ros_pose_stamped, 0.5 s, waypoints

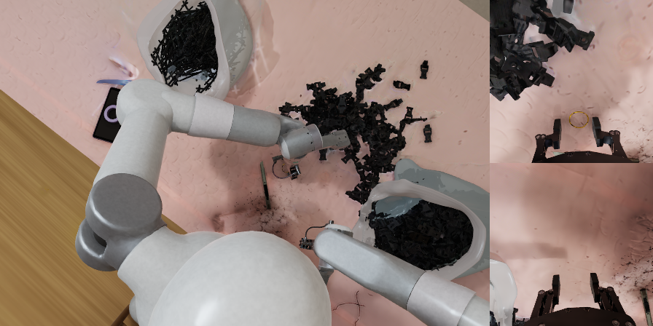R 221 -90 74, 0 0 -100, -51 86 0, 39. L 351 104 28, -1 -1 -100, -48 -88 1, 41. Camera 110 56 1194, 14 12 -98, 66 -75 0
right_pose: {position: {x: 0.2211, y: -0.0897, z: 0.0744}, orientation: {x: 0.264, y: -0.965, z: 0.000, w: 0.002}}
right_gripper: {position: 0.0391}
left_pose: {position: {x: 0.3506, y: 0.1043, z: 0.0278}, orientation: {x: 0.969, y: -0.249, z: -0.004, w: 0.004}}
left_gripper: {position: 0.0406}

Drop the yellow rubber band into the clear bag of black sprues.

right_pose: {position: {x: 0.2208, y: -0.0897, z: 0.0746}, orientation: {x: 0.264, y: -0.965, z: 0.001, w: 0.001}}
right_gripper: {position: 0.0398}
left_pose: {position: {x: 0.3429, y: 0.1058, z: 0.0128}, orientation: {x: 0.968, y: -0.250, z: -0.002, w: 0.003}}
left_gripper: {position: 0.0402}
